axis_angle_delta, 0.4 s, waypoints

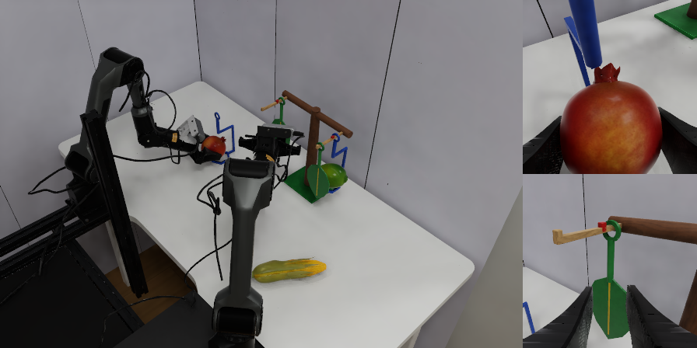R 440 46 220, 83 56 0, 56 -83 0, 30. L 388 265 49, 80 -37 -48, -43 -90 -1, 74. Camera -341 -748 1080, 50 54 -68, 74 -68 0

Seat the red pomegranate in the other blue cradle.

right position: 0.1 0.1 0.0; rotation: -0.13 -0.61 0.78 0.4; gripper: 3.0
left position: 1.7 -0.5 -0.6; rotation: -0.50 0.36 0.79 1.2; gripper: 5.5
